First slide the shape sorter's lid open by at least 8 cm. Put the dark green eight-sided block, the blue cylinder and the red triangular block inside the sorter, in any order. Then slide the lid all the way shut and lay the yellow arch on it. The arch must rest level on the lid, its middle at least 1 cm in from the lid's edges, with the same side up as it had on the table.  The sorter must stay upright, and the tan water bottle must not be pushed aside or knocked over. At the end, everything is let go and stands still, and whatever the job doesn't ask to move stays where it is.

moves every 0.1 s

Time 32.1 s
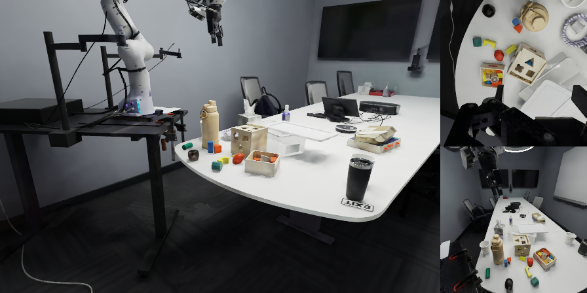C519 R500490602512598485533511594088e374414634

R507513497500497500460
R514526493501494501460
R515526493501494501460
R519534490501491501460
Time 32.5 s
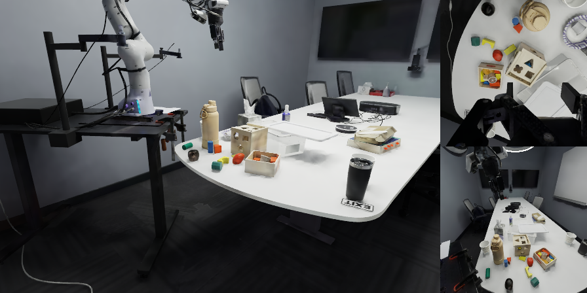C519 R502495601511598485530511595061e378413633

R522537489501489501460
R523539488502488500460
R524542488502486501460
R525543489502485501463
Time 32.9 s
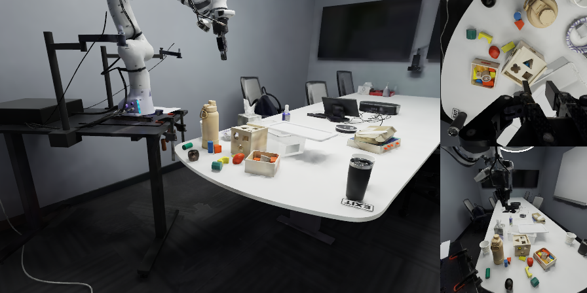C519 R508506597511599487519510598022e387412630

R526544490503484501473
R521533494503487500482
R522532493503487500492
R524532492502486501500
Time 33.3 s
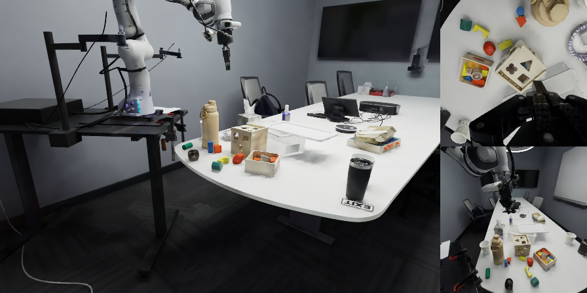C519 R513518594511599490506509599000e397412627

R527535491503484501500
R523528492502487501500
R525531491502486501500
R527533490502485501500
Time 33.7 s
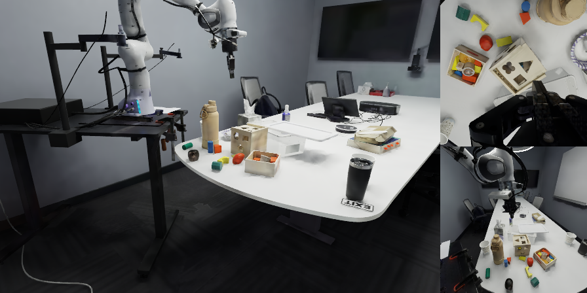C519 R518527592509599493492507599000e407414625

R529537490502483501500
R524530491502487501500
R525532490502486501500
R527534489502485501500
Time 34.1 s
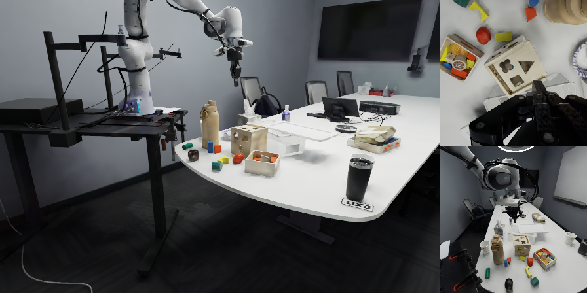C519 R524537590507600496478505597000e418417622

R529537488502483501500
R524530489501487500500
R525533487501487501500
R526534486501486501500
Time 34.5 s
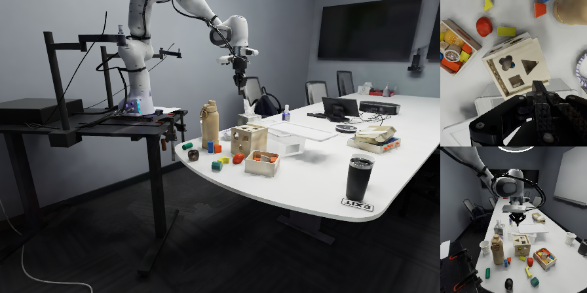C519 R529547588505600498465504593000e428422620

R529538486501484501500
R525531488501487500500
R526534489501487500500
R527536490501487500500
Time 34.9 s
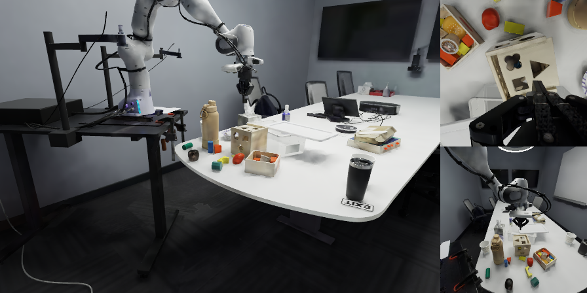C519 R534557584502600498452503588000e438428617

R529539489502486500500
R524532491502489500500
R524535490501489500500
R525537490501489500500
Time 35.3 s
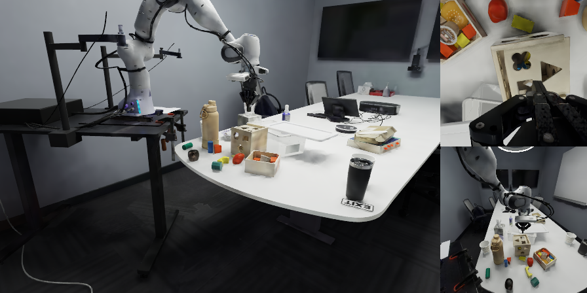C519 R539566582500600499444501583000e445434614

R525539490501488500500
R522533491501490499500
R518531492500492499500
R514527494500494499500
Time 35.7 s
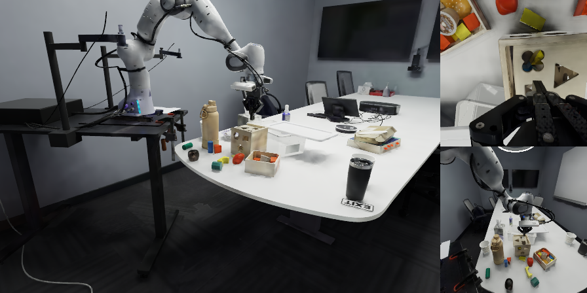C519 R543577580499600500436499577000e453443611

R512524495500495499500
R510521496500495499500
R509517495500496498500
R508514495500496498500
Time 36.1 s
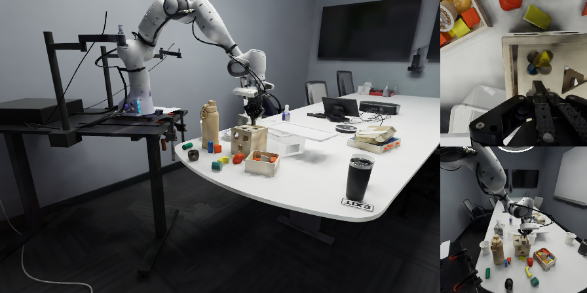C519 R545584580498600500434499575000e456447610

R507512495500497498500
R506511496500497498500
R506510497500497498500
R506510497500497499500
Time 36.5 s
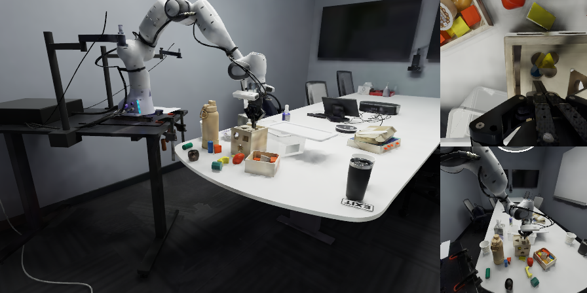C519 R545587580498600500433499575000e457449609

R505508497500497499500
R505505497500497498500
R504502497
R504501497
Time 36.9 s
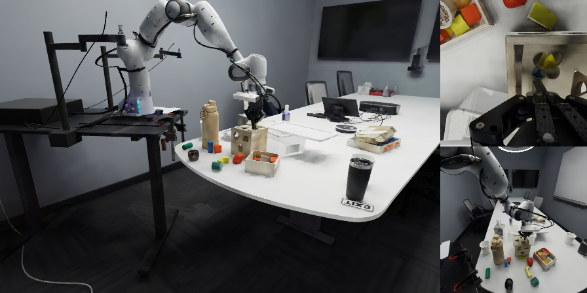C519 R546588580498600500433499574000e458451609

R504500497
R504500497
R503500498
R502501499
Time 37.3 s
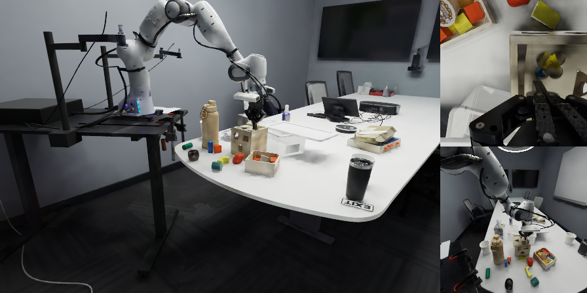C519 R546588579500600500432500573000e458451608

hold
hold
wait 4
R500503501
R500507502
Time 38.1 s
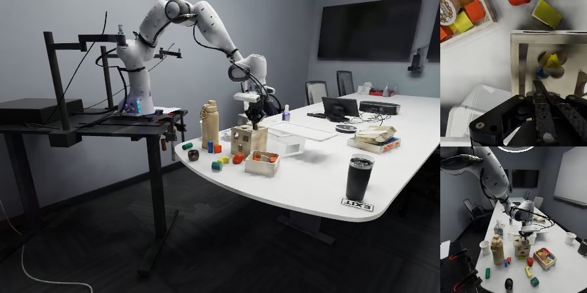C519 R547589579500600500431500573000e458451608

R501508502
R501508502
R502507502
R502507501
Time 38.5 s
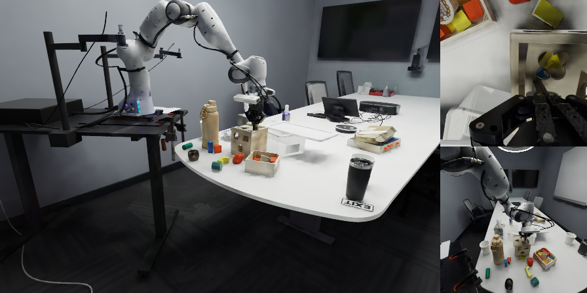C519 R547590579500600501431500572000e459452608

R501508502
R500510502
R500512502
R500514502
R500515502
R499517502
R496517506
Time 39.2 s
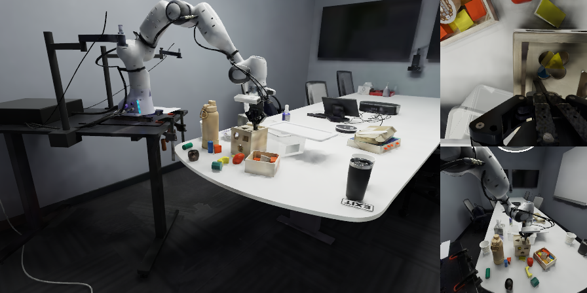C519 R548590579501600500431500572000e459452608

R492516510
R485516517
R479515524
R470515532
R464514539
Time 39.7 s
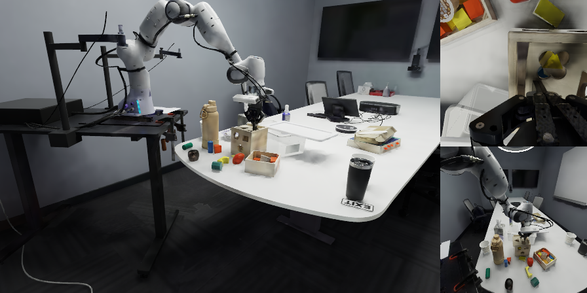C519 R546590581502600500430502572000e458451608

R467514536500502503500
R467513535500503503500
R469513533500503503500
R470513530500503502500
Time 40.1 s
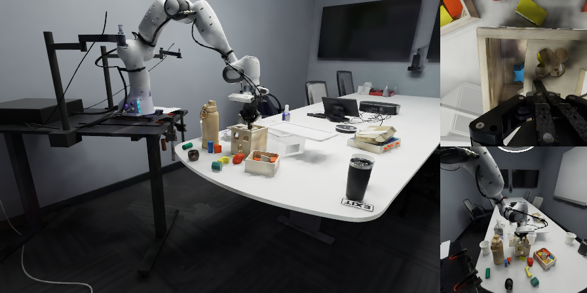C519 R541590587501600500430501571000e456447611

R472512526500503502500
R474512523500503502500
R476512521501503502500
R478512520500503502500
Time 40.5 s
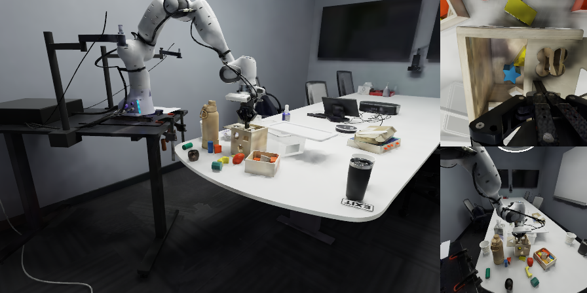C519 R537590591502600500430501571000e455445612

R478511519500503502500
R478511519500503502500
R479511519500503502500
R481511516500503502500
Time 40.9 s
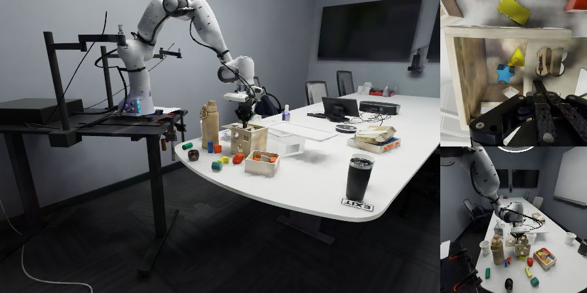C519 R535590593502600500430501571000e454443613

R483511514500503502500
R485511512500503502500
R486511511500503502500
R486511511500503502500
R487511511500503502500
R487511511500503502500
R487511511500503502500
R485511513500503502500
R482511515500503502500
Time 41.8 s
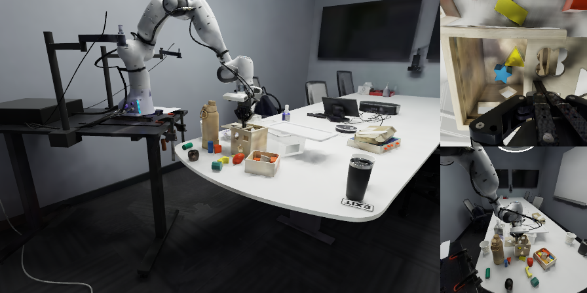C519 R534590594502600500430502571000e454443614

R481511516500503502500
R481511517500503502500
R482511515500503502500
R484511513500503502500
